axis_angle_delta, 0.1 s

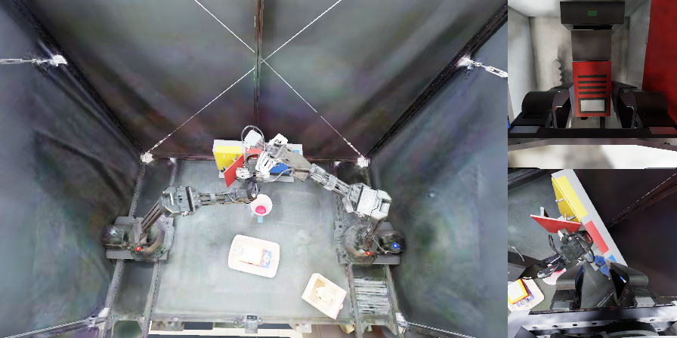R 282 -38 332, 46 20 -87, 79 -54 29, 40. L 358 7 160, 98 -4 -17, 4 100 0, 40. Camera -177 9 1139, 44 0 -90, 2 -100 1

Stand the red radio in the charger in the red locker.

right position: 0.0 0.0 0.0; rotation: 0.03 0.13 -0.99 0.1; gripper: 4.0
left position: -0.1 0.0 -0.3; rotation: -0.82 0.58 -0.02 0.2; gripper: 0.0
